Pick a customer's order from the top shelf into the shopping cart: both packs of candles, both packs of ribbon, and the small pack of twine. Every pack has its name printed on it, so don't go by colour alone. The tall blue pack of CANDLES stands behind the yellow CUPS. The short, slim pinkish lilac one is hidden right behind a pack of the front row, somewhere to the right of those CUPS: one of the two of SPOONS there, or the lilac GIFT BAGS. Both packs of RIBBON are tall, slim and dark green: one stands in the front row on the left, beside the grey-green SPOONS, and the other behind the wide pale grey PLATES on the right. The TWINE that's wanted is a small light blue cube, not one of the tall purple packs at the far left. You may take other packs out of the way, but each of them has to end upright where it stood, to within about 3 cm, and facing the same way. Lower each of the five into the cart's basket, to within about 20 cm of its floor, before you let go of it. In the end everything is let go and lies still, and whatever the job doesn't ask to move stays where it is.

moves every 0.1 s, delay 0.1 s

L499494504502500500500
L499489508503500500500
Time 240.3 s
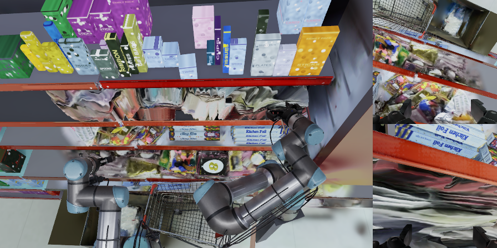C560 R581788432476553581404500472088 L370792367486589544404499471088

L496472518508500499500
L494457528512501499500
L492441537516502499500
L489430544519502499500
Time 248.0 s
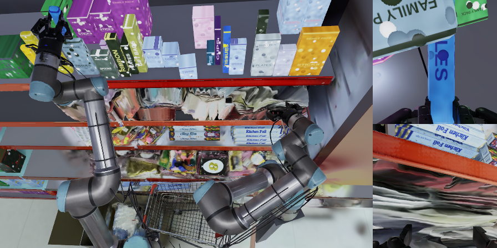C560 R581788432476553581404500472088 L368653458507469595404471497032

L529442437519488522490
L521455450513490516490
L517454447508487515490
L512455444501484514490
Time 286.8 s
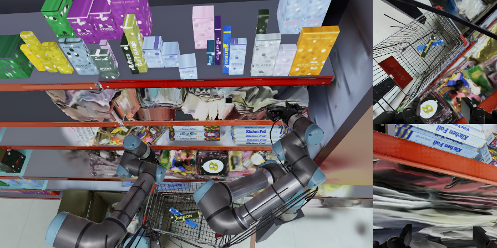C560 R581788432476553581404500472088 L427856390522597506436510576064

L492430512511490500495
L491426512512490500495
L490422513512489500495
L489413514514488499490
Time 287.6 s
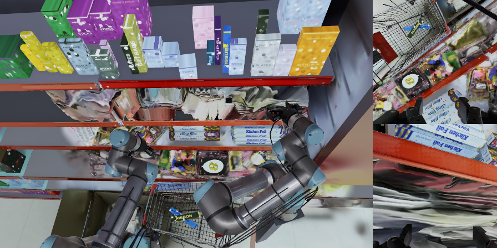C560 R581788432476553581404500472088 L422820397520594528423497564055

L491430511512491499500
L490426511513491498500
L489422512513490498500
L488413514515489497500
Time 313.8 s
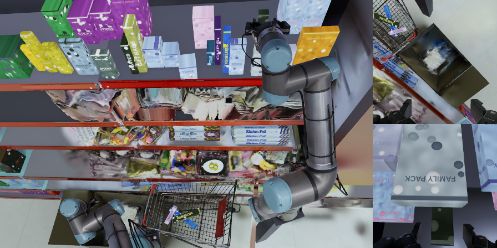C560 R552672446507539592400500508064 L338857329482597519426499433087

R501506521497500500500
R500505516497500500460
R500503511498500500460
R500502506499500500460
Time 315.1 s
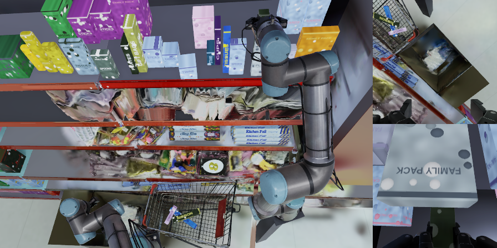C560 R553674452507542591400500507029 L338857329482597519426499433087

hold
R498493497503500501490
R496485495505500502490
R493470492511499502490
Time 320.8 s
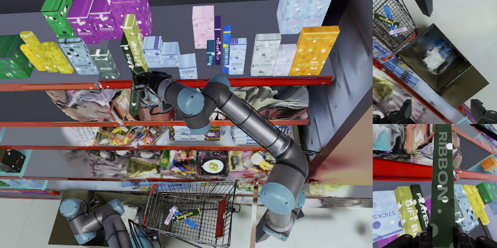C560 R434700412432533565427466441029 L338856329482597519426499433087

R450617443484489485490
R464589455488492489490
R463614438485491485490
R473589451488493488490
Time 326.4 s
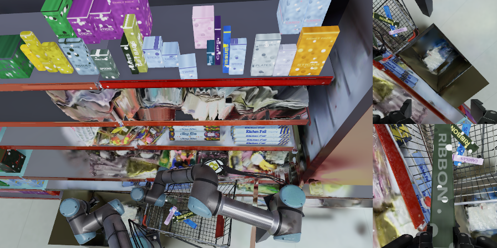C560 R393952378496594533462529412029 L338856329482597519426499433087

R557628488501490484490
R546597490501492487490
R560614488501490485490
R570622485500489483490
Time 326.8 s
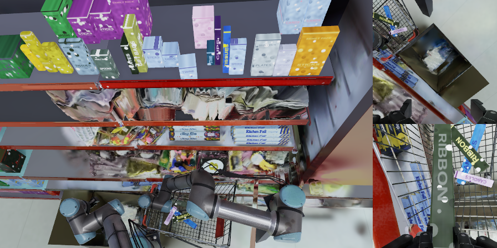C560 R404979376504594534472533410029 L338856329482597519426499433087

R559599488500491486490
R565601487500491486490
R564592487500492487490
R561583488500492488490
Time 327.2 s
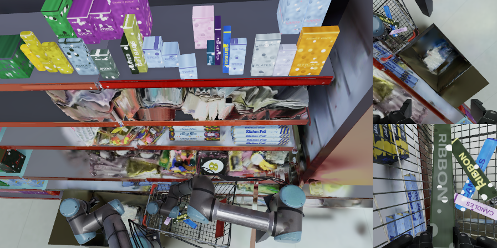C560 R418999373513593534483536408029 L338856329482597519426499433087

R551566490500494490490
R536545493500496493490
R523528495500497496490
R513516497
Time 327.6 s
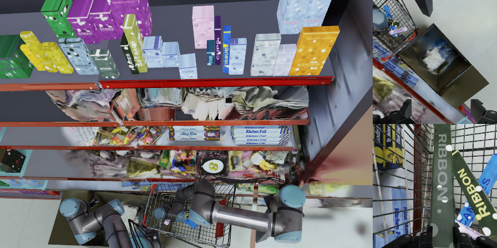C560 R430999370519592535491537408029 L338856329482597519426499433087

R508509498
R505505498
R504503499
R503503499
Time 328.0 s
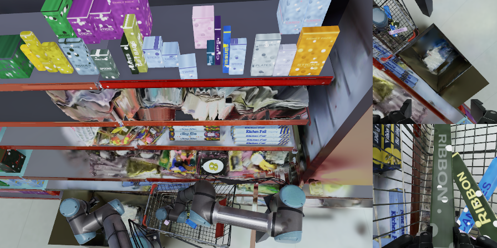C560 R432999370519592536493537408029 L338856329482597519426499433087

R503502499
R502501499
hold
hold
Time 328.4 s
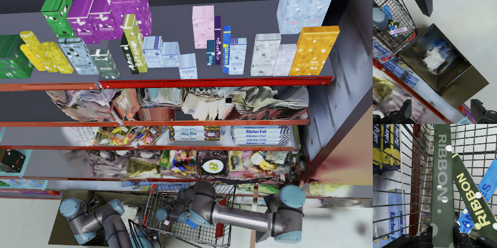C560 R433999370519591535493537407029 L338856329482597519426499433087

hold
hold
hold
R500492500500501499536
R500485500501502499536
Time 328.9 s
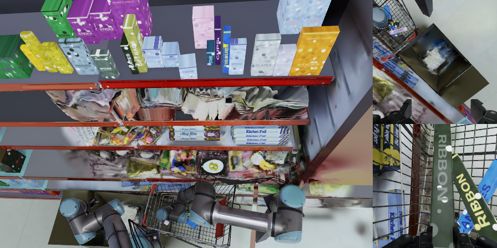C560 R433999370520591535493537407029 L338856329482597519426499433087

R501463501503504497536
R502444501504506496536
R504426502506507495535
R505413503507508495517
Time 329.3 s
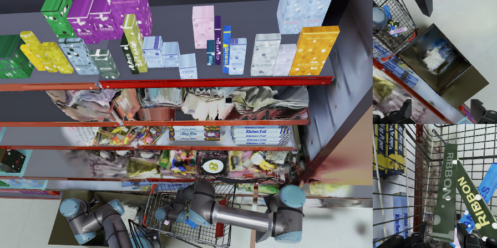C560 R434999370523590536491539408056 L338856329482597519426499433087

R504429503505506496500
R505425505506507497500
R505421507506507498500
R506413509507508498500
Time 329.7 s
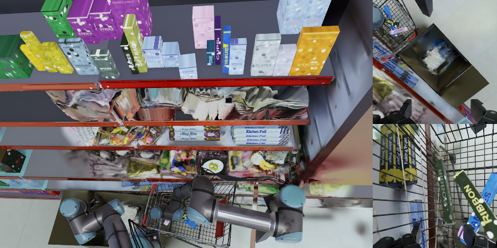C560 R435998370528588539488544411065 L338856329482597519426499433087

R505430507505507499500
R505426508506507499500
R506422510506507500500
R506414512506508501500
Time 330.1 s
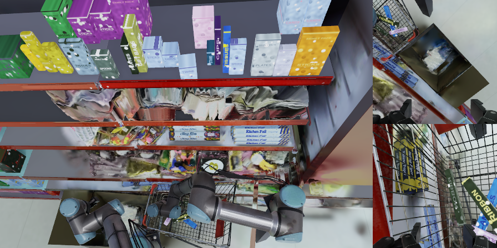C560 R436979372532585542483548414065 L338856329482597519426499433087

R505430511505507501500
R506426513505507502500
R506422514506508502500
R507414516507509503500
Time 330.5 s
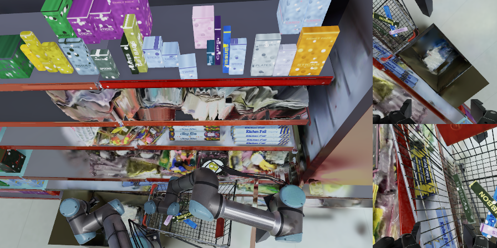C560 R437961374534583543478552418065 L338856329482597519426499433087

R506431513505507503500
R506427514506507503500
R507423515506507504500
R508415517507508505500
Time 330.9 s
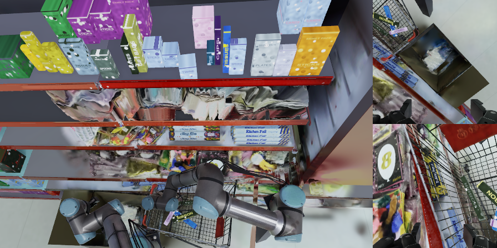C560 R439943377535582545472555422065 L338856329482597519426499433087

R506431514505507504500
R507427515506507505500
R507423516506508506500
R508415518507508507500
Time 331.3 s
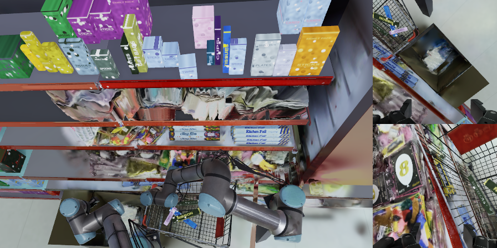C560 R440925381535581547465558426065 L338856329482597519426499433087

R507431515505506506500
R508427516506507507500
R508423516506507508506
R509415518507508509506
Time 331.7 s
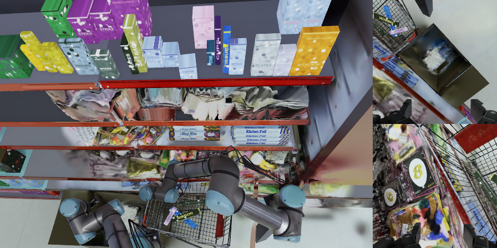C560 R442907384533580550458560432065 L338856329482597519426499433087

R507431514506506507508
R508427515506506508508
R509423515506506509505
R510415516507507510500
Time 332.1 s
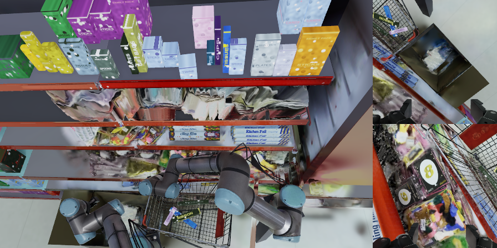C560 R444889387531580552450560437072 L338856329482597519426499433087

R508431513506506508500
R509427514506506509500
R510423514507506510500
R511415516507506511500
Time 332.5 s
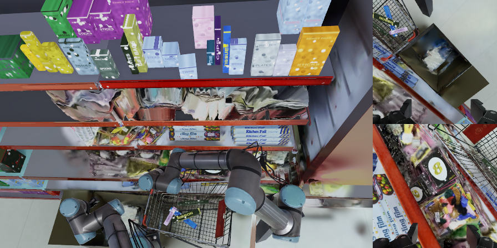C560 R446871391528579555443559443073 L338856329482597519426499433087

R509431513506505509505
R510427513506505510505
R511423513507505511505
R512414515508506513507
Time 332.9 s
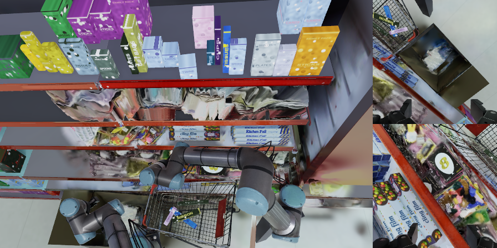C560 R448853393524578558436557449074 L338856329482597519426499433087

R509430512506505511500
R510426513507505511500
R512422513507505512500
R514414515508506513500
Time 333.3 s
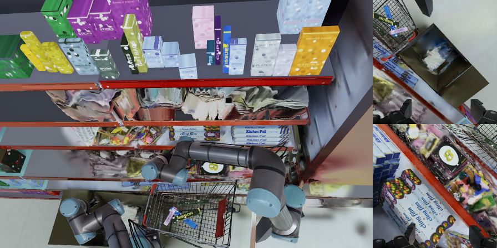C560 R451835396519576562429554455080 L338856329482597519426499433087

R511430512506505511500
R513426513507505512500
R514423513507505513500
R516414515508505514500
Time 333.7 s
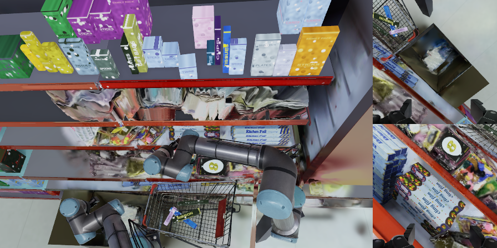C560 R454817399514574565422549461080 L338856329482597519426499433087

R513431512506504511500
R515426513507505512500
R517423513507505513500
R519414515508506514500
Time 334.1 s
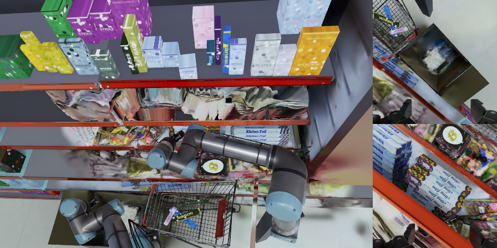C560 R457799402510572569416543467080 L338856329482597519426499433087

R515431512507504512500
R517427513507505512500
R519423514507505513500
R521415516508506514500
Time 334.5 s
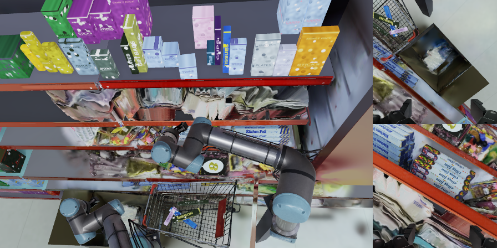C560 R461782405505568573411536473080 L338856329482597519426499433087

R518431513507505512500
R519427514507505513500
R521424515508505513500
R524416517509505515500
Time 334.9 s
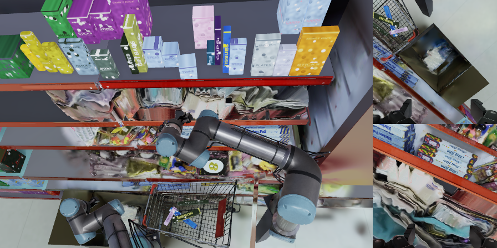C560 R465764408501564577407528478080 L338856329482597519426499433087

R519432514507504512500
R521428515507505513500
R523424516508505513500
R526416519509506515500
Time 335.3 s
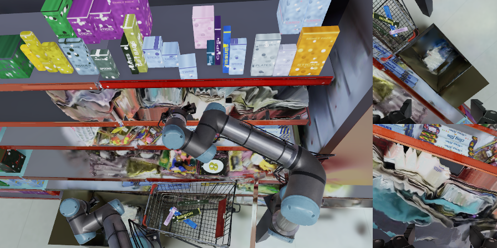C560 R470746411498559581403519484080 L338856329482597519426499433087

R522432515507505512500
R523428516508505513500
R525425518509506513500
R528418520510506514500
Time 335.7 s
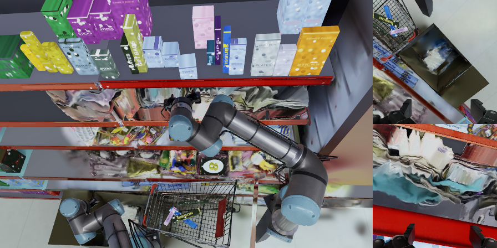C560 R476729415496553585401510489080 L338856329482597519426499433087

R523434517508505511500
R516453512506504508500
R509473508503502505500
R505486504502501503500
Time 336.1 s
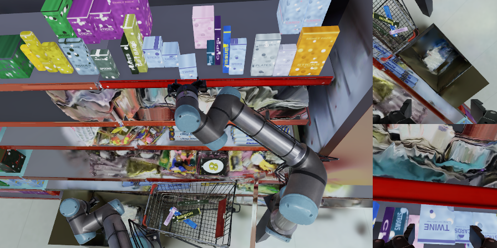C560 R481713419494546588400501493080 L338856329482597519426499433087

R503493503
R501496502
R501498501
hold
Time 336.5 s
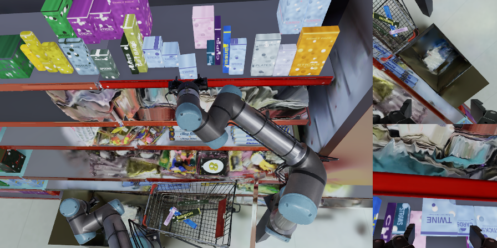C560 R482711420494545589400499494080 L338856329482597519426499433087

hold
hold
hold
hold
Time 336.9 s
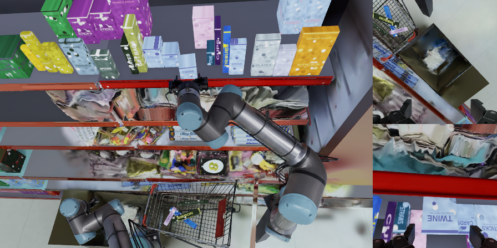C560 R482710420494545589400499494080 L338856329482597519426499433087

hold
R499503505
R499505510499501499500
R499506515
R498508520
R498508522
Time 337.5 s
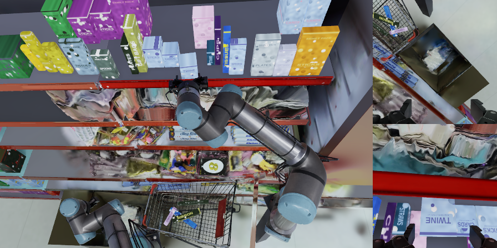C560 R482711421495546589400499494080 L338856329482597519426499433087

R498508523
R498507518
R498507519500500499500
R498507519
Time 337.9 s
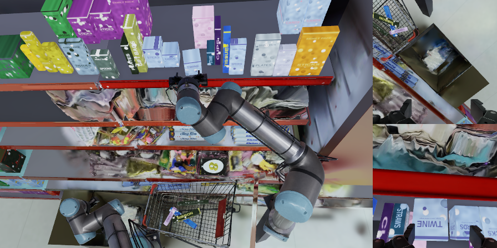C560 R482713426495546589400500495080 L338856329482597519426499433087

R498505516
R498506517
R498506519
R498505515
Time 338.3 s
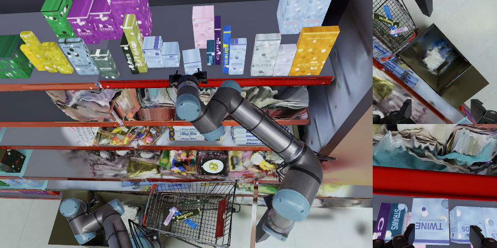C560 R482714430495546589400500495080 L338856329482597519426499433087

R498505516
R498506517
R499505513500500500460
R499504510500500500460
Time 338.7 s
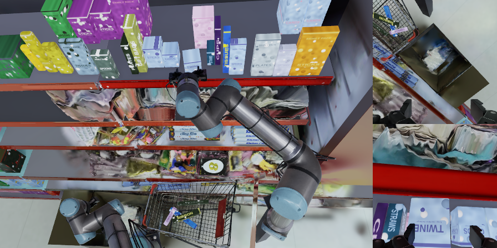C560 R481715434495546589400500495080 L338856329482597519426499433087

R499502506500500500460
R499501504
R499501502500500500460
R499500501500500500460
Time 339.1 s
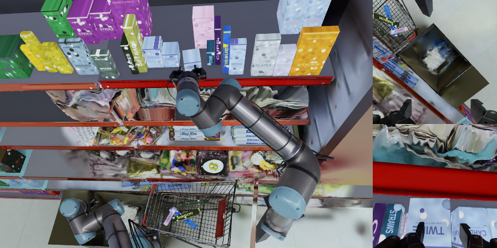C560 R481716436495546589400500494048 L338856329482597519426499433087

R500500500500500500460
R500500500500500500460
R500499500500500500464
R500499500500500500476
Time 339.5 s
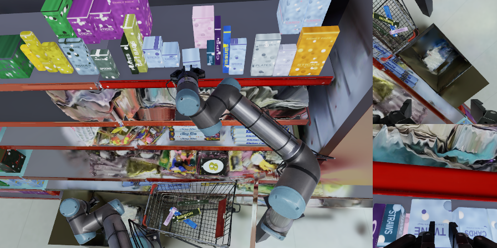C560 R481716436495546589400500494016 L338856329482597519426499433087

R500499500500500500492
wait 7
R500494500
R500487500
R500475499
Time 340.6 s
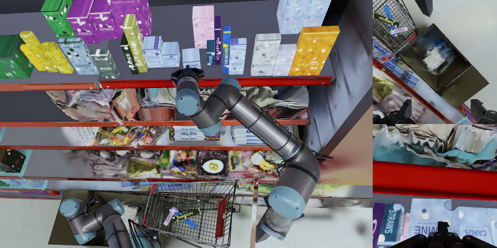C560 R481716436495546589400500494000 L338856329482597519426499433087

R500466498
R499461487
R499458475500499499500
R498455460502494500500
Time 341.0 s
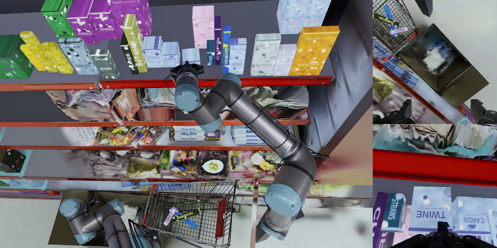C560 R481709435495546589400501494000 L338856329482597519426499433087

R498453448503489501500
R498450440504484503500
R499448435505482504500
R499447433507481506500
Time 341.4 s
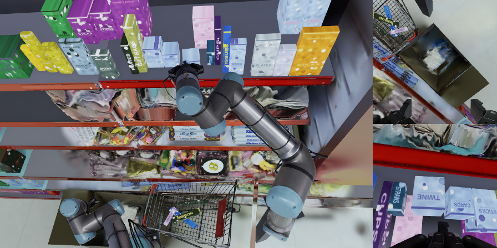C560 R480698424489544589401500487000 L338856329482597519426499433087

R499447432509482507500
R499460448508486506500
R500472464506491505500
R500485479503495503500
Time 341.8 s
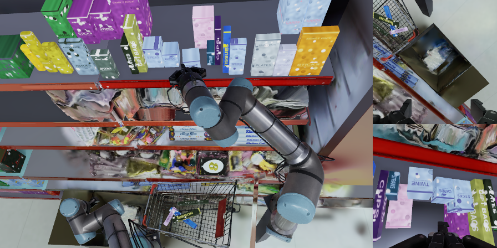C560 R480686410474538589404497473000 L338856329482597519426499433087

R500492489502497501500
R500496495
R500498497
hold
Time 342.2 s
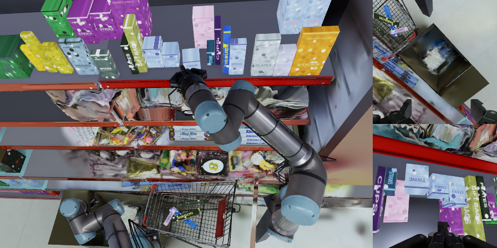C560 R479683406470535589405496470000 L338856329482597519426499433087

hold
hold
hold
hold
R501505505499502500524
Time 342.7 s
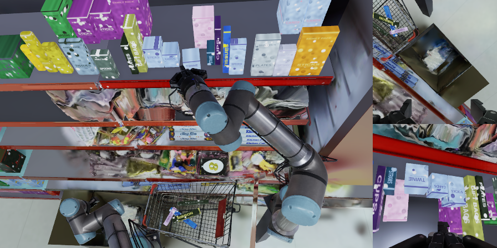C560 R479683405470535589405496469000 L338856329482597519426499433087

R502509509498503500524
R503513512498504499524
R504516515498504499540
R504517517498505499539
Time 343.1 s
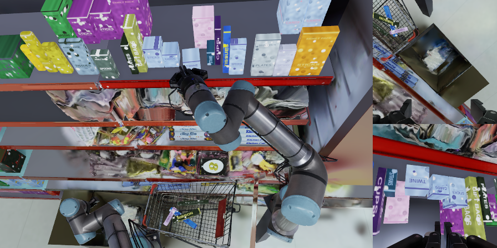C560 R480685407471536589404496471016 L338856329482597519426499433087

R504518517498505499524
R504517518498505499524
R504518518498505499516
R504518518498505499500
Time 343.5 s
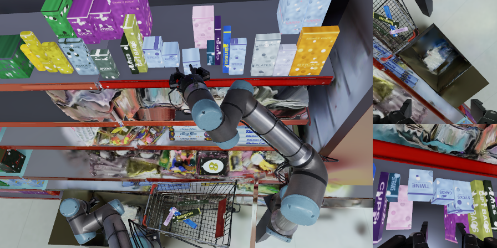C560 R480689411475538589403497474046 L338856329482597519426499433087

R504514514499504499500
R504514514499504499524
R504514514499504499524
R504515516498505499524
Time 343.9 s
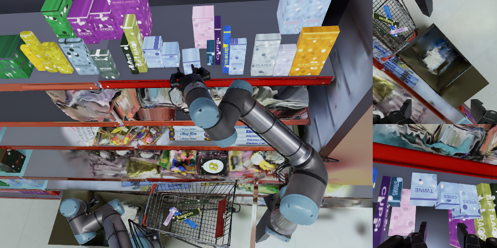C560 R481693414478539589403497478048 L338856329482597519426499433087

R505516517498505499524
R505517518498505499516
R504519518498505499500
R504519518498505499500
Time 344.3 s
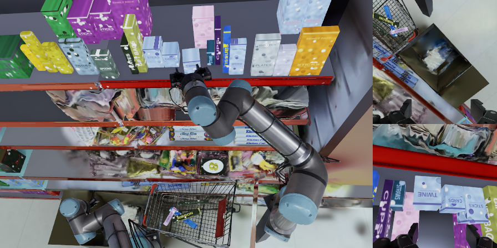C560 R482696418482541590402498481072 L338856329482597519426499433087

R504516516499505499500
R504516516499505499516
R504516516499505499515
R503516516498504499515
